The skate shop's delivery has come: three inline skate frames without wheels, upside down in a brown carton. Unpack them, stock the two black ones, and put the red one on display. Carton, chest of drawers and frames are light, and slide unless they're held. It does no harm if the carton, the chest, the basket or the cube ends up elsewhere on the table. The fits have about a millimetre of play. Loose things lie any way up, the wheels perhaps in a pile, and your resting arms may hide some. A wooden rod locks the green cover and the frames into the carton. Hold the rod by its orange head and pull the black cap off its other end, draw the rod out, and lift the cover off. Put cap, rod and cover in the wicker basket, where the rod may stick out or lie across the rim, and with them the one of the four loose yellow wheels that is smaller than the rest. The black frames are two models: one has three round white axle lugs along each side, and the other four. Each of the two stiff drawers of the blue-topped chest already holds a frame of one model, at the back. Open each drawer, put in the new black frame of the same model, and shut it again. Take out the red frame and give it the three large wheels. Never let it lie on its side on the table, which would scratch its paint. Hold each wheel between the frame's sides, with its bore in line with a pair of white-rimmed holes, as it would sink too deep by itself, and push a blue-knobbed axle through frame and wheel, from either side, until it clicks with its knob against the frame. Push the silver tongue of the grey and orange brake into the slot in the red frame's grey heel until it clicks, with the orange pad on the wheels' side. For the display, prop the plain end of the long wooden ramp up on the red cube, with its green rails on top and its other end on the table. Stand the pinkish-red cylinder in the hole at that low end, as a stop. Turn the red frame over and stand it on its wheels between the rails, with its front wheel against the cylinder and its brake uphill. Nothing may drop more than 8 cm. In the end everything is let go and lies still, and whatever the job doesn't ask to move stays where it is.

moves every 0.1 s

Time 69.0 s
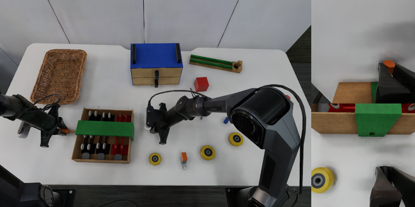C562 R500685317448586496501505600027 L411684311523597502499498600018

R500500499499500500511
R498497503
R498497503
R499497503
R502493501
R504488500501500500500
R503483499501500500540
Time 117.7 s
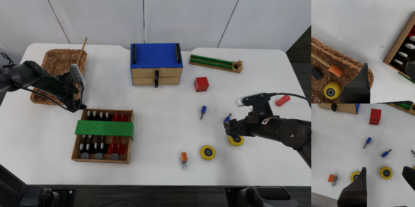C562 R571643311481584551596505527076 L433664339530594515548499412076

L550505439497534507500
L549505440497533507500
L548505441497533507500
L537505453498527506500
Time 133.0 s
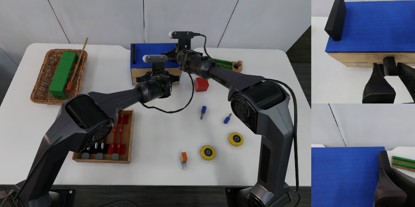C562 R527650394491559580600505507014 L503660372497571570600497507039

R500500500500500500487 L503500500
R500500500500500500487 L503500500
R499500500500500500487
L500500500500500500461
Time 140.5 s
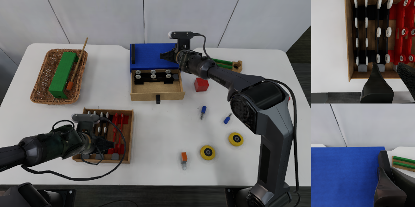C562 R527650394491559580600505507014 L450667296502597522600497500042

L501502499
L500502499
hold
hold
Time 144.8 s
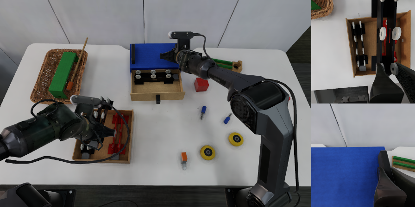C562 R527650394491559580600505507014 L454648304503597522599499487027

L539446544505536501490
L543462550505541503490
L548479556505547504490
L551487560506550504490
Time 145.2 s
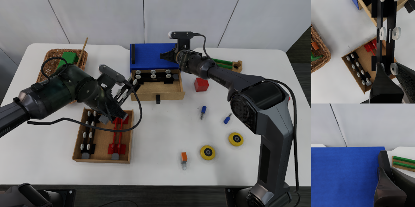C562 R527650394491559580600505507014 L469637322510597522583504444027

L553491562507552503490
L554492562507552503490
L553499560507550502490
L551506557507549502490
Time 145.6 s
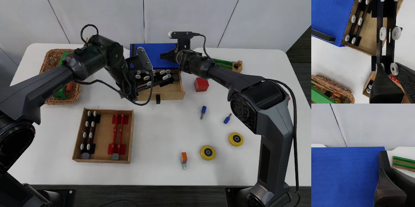C562 R527650394491559580600505507014 L486640344518597519538511408027

L541508544506539501490
L532507531504529501490
L519499516503516499490
L512491506502508498490
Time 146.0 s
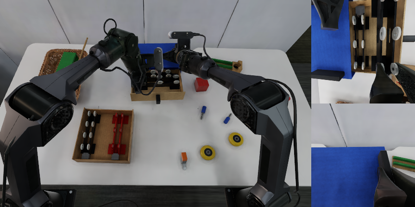C562 R527650394491559580600505507014 L494646353519597515508513401027

L508487502502503497490
L507486501502501496490
L507487501502501496490
L506487501502501496490
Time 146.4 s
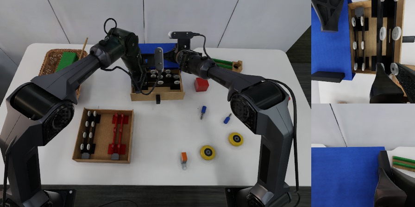C562 R527650394491559580600505507014 L495646353520597514507513401027

L505487501502501497490
L504489501
L502492501
L501496500
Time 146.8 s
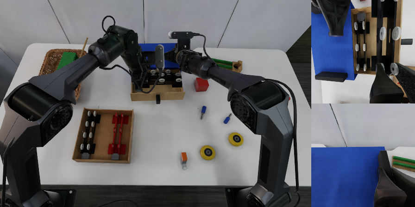C562 R527650394491559580600505507014 L496643354523596516506515401027

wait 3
L500503500
L499506500
L499513501499499500490
L499520501
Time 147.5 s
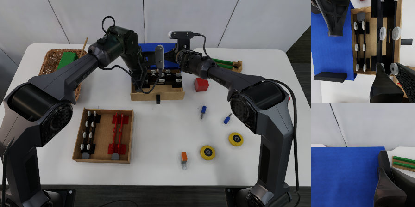C562 R527650394491559580600505507014 L496644354523596516506515401027

L499526502
L499530502
L499525502499499500490
L500523502
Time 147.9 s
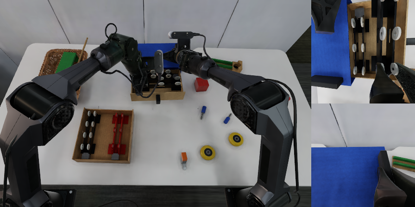C562 R527650394491559580600505507014 L496650354523596516507514401027

L500520502
L500520501
L499520500
L499518500
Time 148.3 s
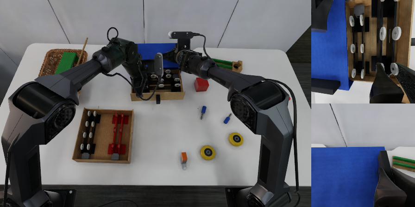C562 R527650394491559580600505507014 L496653354524596516508514401027

L499517501
L499517501
L499517500
L498515500
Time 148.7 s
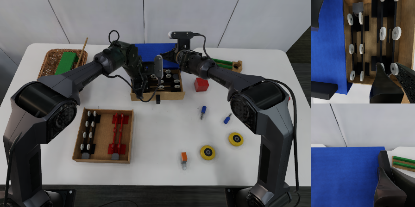C562 R527650394491559580600505507014 L496656354524596516508515401027

L498513500
L499511500
L499510500
L499509500
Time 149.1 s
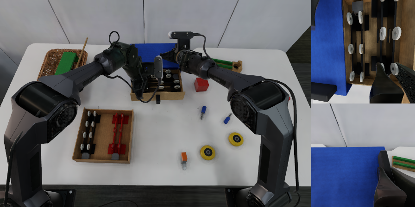C562 R527650394491559580600505507014 L496657354524596516508515401027

L499509500
L499508499
L499505500
hold
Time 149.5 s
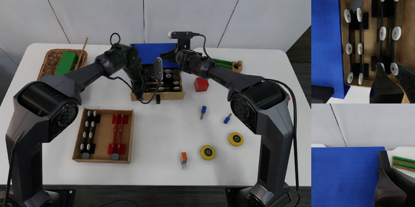C562 R527650394491559580600505507014 L496659354523596515508514401027

hold
hold
L499501500500500500514
L499501500500500500509
L500501500500500500506
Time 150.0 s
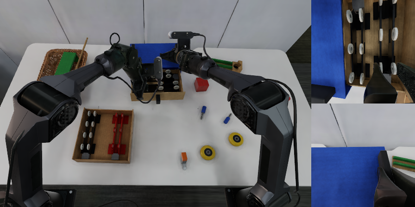C562 R527650394491559580600505507014 L496658355524596516508515401037

L499501498
L499501497
L499501497
L497495496
L496488495
L493477494
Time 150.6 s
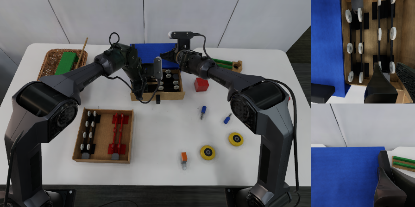C562 R527650394491559580600505507014 L495657354524596516508514401036

L491467493
L492472490502502502500
L494480488505504503500
L498494474515513507500
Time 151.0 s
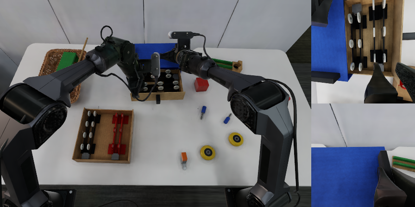C562 R527650394491559580600505507014 L493650350522596518505517402036

L502504461524521511500
L507512457529525512500
L509516461530524511500
L508518478522516506500
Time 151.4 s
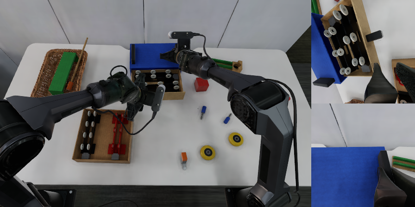C562 R527650394491559580600505507014 L493656335515591538476541412036

L508519492514510502500
L508516508507504499500
L507516516503502499500
L504512524
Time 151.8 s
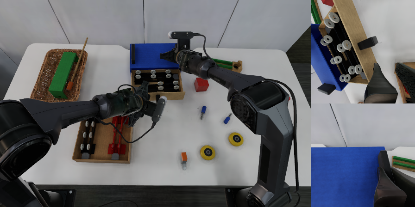C562 R527650394491559580600505507014 L495662336516588544470547417036

L503505532
L502499542
L501496548
R497500498 L499495554502500499500
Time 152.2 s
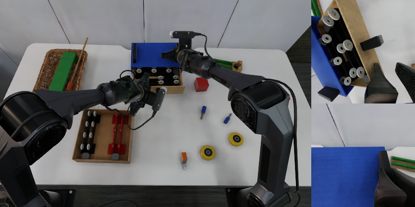C562 R528650395492559580600505506014 L495663348516588544469547417036

R496500497 L497495556
R496500498 L498495552
R497500498 L497495547
R498500498 L498495536
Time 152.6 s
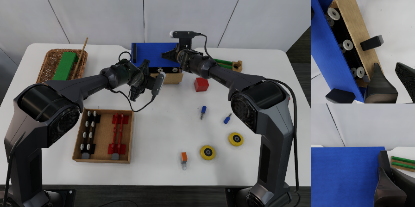C562 R528650395492559580600505506014 L495663363517588543469547417036

R498500498 L498495529
R498501499 L498495523
R499501499 L498495521503499499500
R499500499 L499495516503499499500
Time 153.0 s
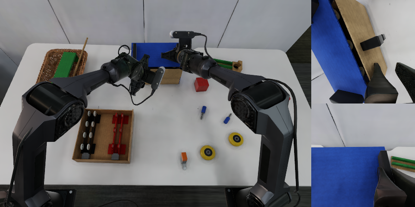C562 R528650395492559581600505506014 L495663368517589543469546417036

R499501499 L499496512503499499500
R499501499 L499496504
L499496497
L499496494
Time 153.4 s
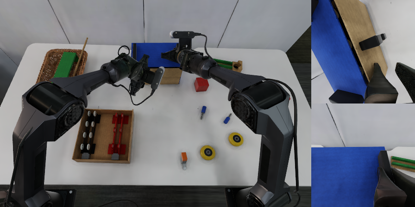C562 R528650395492559581600505506014 L494664368517588544470547417036

L500495491
L501494495
L503494498
L504494501
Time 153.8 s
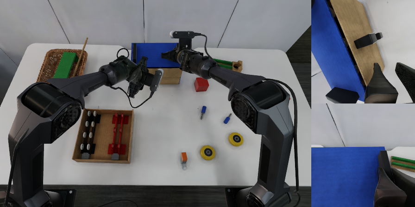C562 R528650395492559581600505506014 L493664366516588544470547417036

L504494501
L503495501
L502496501
L501498501
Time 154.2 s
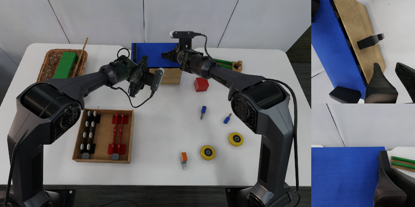C562 R528650395492559581600505506014 L494662366517587546470549418036

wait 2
L500500502
L500499503
L500499507
L499500510
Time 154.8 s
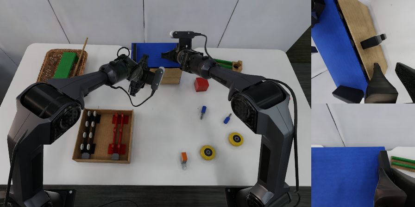C562 R528650395492559581600505506014 L495661368518586547470550419036

L498503511
L496507510
L495507510
L494506511
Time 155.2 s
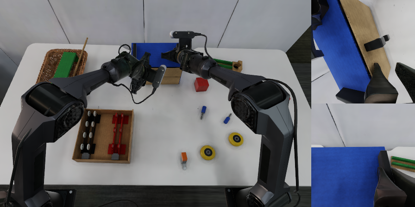C562 R528650395492559581600505506014 L496661369518587546469549419036

L494505508
L494505505
L494505501
L494505498
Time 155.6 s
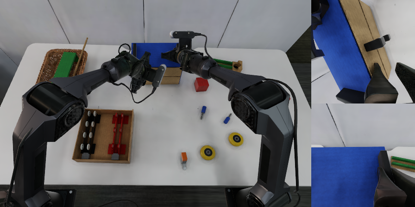C562 R528650395492559581600505506014 L496661369518587546469549419036

L495505495
L496503493
L496501493
L497501493
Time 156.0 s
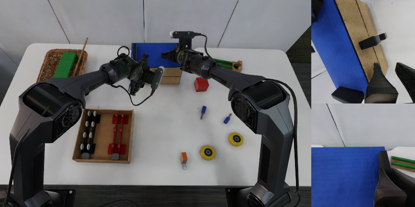C562 R528650395492559581600505506014 L494662368517587546470549418036

L499501493
L500501495
L500501498
hold
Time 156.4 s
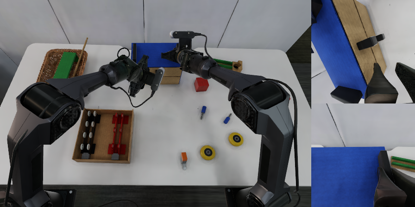C562 R528650395492559581600505506014 L494662366517587546470549418036

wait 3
L500501496
L500501492
L501501489500501502500
L503501488501503503500
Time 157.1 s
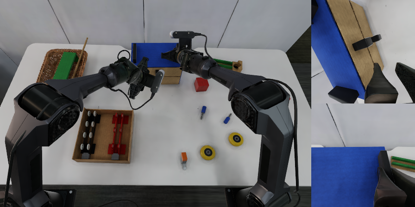C562 R528650395492559581600505506014 L494662364516588546469548418036

L509503486505512512500
L514506483509520520500
L520508480513528529500
L520511477514531535500
